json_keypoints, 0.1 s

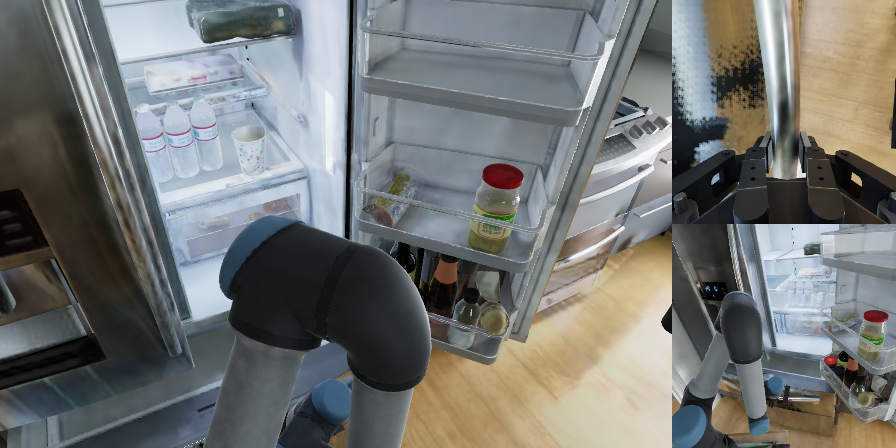R 375 -97 149, 32 34 -88, -93 -9 -37, 23. Camera -122 1 1172, 69 -34 -63, -43 -90 0
{"arm": {"points": [337.0, -138.2, 255.4, 394.9, -95.2, 157.1, 355.3, -98.8, 141.5]}}

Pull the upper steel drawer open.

{"arm": {"points": [269.9, -137.5, 255.9, 316.9, -95.9, 153.1, 298.1, -97.6, 145.9]}}
